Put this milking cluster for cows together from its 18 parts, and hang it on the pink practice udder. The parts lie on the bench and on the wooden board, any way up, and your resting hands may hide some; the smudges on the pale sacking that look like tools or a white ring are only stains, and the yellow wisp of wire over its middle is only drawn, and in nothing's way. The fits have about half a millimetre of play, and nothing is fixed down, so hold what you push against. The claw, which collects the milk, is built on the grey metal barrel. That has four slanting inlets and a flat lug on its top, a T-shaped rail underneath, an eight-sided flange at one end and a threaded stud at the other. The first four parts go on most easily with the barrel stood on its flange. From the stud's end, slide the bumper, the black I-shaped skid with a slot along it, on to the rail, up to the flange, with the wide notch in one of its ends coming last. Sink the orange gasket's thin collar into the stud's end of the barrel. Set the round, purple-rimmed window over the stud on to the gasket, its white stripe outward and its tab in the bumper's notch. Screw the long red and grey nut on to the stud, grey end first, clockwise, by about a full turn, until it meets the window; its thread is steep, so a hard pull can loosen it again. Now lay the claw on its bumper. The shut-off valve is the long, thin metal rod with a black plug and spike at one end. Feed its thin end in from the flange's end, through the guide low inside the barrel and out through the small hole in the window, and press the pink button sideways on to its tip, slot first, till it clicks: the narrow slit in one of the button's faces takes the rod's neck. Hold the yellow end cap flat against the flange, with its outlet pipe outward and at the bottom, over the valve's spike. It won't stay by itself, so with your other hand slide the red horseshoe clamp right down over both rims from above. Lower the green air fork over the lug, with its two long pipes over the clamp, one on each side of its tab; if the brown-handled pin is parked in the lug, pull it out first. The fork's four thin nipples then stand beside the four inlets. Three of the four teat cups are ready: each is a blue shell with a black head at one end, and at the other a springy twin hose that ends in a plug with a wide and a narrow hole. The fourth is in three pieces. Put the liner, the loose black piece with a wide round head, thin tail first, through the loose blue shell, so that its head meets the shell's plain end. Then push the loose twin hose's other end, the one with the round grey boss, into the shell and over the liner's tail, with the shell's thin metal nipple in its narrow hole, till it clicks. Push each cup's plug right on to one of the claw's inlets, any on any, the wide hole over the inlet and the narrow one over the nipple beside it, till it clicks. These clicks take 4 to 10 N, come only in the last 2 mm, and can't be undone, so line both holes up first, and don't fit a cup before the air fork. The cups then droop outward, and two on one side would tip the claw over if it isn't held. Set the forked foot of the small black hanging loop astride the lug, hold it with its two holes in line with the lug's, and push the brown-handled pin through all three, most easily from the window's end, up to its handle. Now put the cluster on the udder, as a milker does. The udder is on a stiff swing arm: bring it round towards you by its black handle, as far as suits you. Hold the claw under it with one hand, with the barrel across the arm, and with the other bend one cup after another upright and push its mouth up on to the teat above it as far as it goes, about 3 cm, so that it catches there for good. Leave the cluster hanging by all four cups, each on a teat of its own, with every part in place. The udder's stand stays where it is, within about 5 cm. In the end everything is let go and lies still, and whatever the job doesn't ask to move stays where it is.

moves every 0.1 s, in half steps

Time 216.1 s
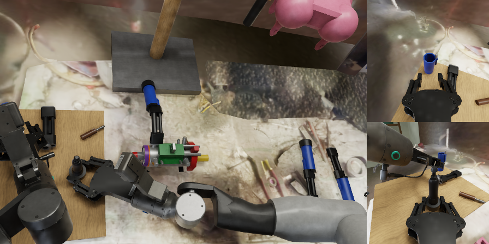C559 R481668304409525534535500594035e619631275 L451661321457550575587500550041e430616210

R501502501500500500465
R500500500500500500465
hold
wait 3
R500492500 L501502501
R500482500 L503502503
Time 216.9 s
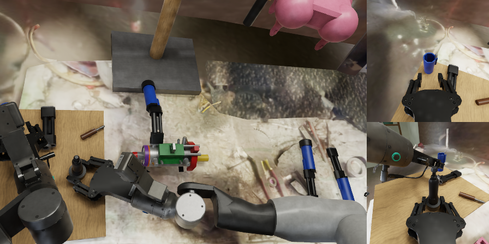C559 R481667303410526534535500594035e620630276 L451661321457550575586500550041e430616210

R501466501
R503458503
R518442504501494499490
R536432506501486499490 Le507512496
R567428517503474497490e579450510 Le508512494
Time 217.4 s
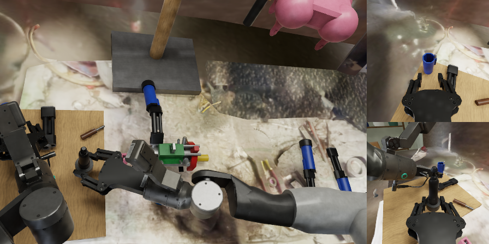C559 R486655303407527526527500596036e627624279 L452661321457550575587500550041e430617209

R590432519503466497490e592440502
R608444532504466496490
R610454530504462496490
R600472529504466496490
R591490532504470496490e534470491
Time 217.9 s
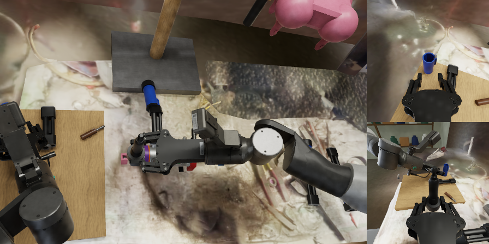C559 R511644307405530494493498600036e645609279 L452661321457550575586500550041e431618209

R570502523503476497490e518488493
R557508524503484497490 Le508512494
R536510512500490497490 Le510514493
R523508511501494499490
R510506504
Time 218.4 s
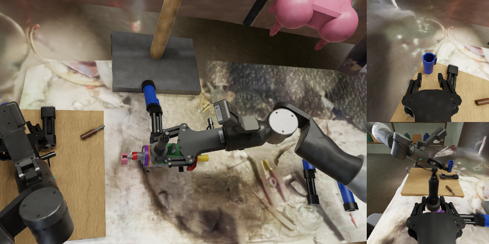C559 R521644310406531483481497598036e647607278 L452661321457550575586500550041e432619208

R504504504
hold
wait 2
L494504506
L490506513500498500500
L483510520
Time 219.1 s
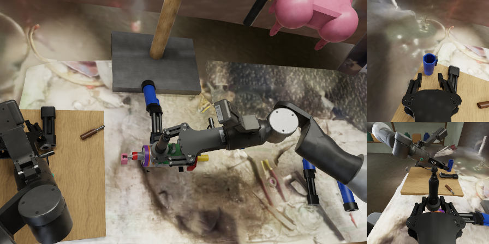C559 R522645311407531483481497598036e647607278 L450662323456550575586500551041e433620208

L481512526503498500500
L478514526
L482514524e516522507
L486512520e516522507
L489512514
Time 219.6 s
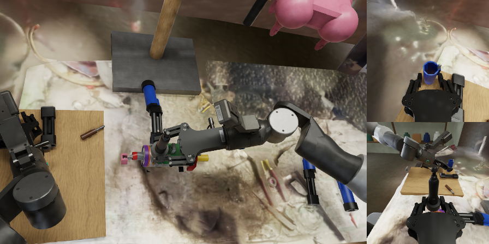C559 R522645311407531483481497598036e647607278 L446665328456549575586499551041e435624210

L490508510
L496502507
hold
hold
hold
hold
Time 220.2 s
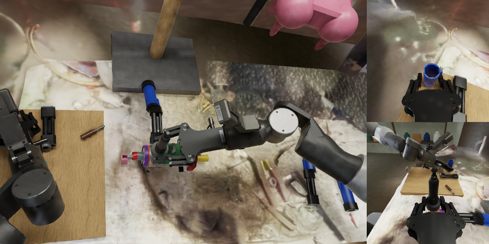C559 R522645311407531483481497598036e647607278 L445666330456549575586499551041e435624210

L500502500500498500460
L500500500500498500460
L500500500500500500472
L500500500500500500472
L500500500500500500472
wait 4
L499490499
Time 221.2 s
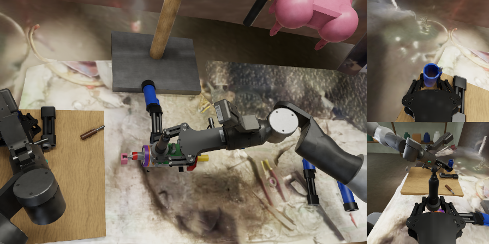C559 R522645311407531483481497598036e647607278 L446666330455549575586499552029e436625211

L499478499
L499462501
L499452501
L517432522506510500490
L538416542511520500490
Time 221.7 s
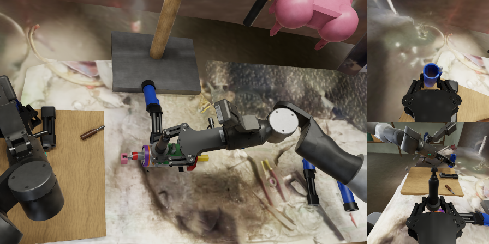C559 R522645311407531483481497598036e647607278 L447657331457549576587499549029e434622212

L558406555514532500490e495492514
L571406559517538500490e495492517
L578406555517538500490
L582408551516540501490
L589410541516544501490
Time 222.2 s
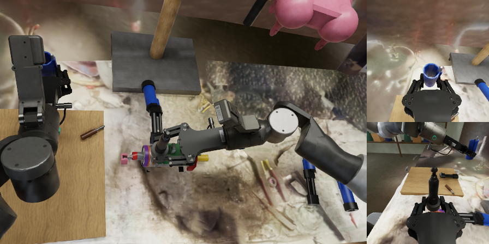C559 R522645311407531483481497598036e647607278 L468633346490537592599494514029e432619217

L591412532514546503490
L597416521513548504490
L601418513513548504490
L603428496510550504490
L606432485509554505490
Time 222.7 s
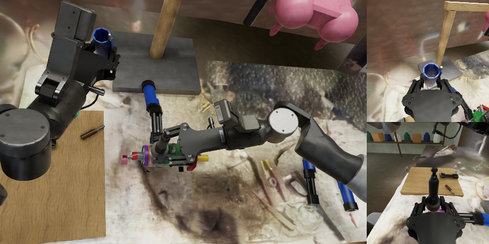C559 R522645311407531483481497598036e647607278 L496614348532528590594497467029e429613223

L598446470506554508490
L592456458504554510490
L584474444502554510490
L576484435500554511490
L563500422496554513490
